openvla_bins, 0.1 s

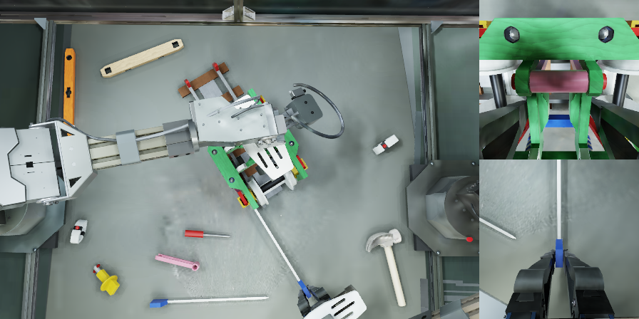R 135 268 769, -13 -10 99, 85 -52 6, 9. L 26 -22 752, -1 12 99, 52 85 -10, 53. Camera 845, 1 -13 -99

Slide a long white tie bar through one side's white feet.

127 126 128 128 128 128 0 128 128 128 128 128 128 175
